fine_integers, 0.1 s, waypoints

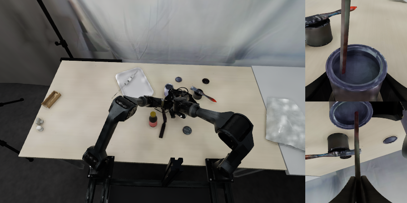R 372 -142 152, 69 -33 -64, 52 85 12, 6. L 365 -130 28, 12 -94 -33, -99 -13 1, 57. Camera -148 30 931, 52 2 -86, 4 -100 0
37182,-14242,15178,6788,21724,-1489,560,36456,-13002,2767,15665,-13601,11081,5659

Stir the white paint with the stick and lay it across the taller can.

36558,-13667,14578,7088,22652,-1048,0,36505,-13062,2766,15566,-13656,11028,1579
